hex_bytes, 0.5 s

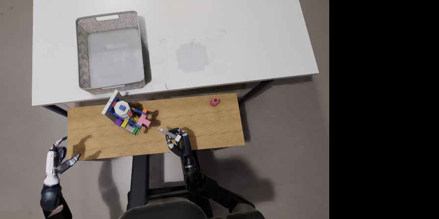R 6 951 120, -69 -62 37, 47 0 88, 13, tips -54 93 158, -58 130 170, -48 91 112, -66 101 104, -85 106 97. L -346 878 59, 83 -8 55, -54 -34 77, 67, tips -5 81 163, -6 166 169, 13 109 112, 26 107 111, 47 108 113. Camera 1061, -1 97 22, 100 1 0

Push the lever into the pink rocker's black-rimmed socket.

7B47FB847800800800FFF8008008008008008008008008008008008008008008008008008008008008003AD800800800800800800800800800800800800800800800
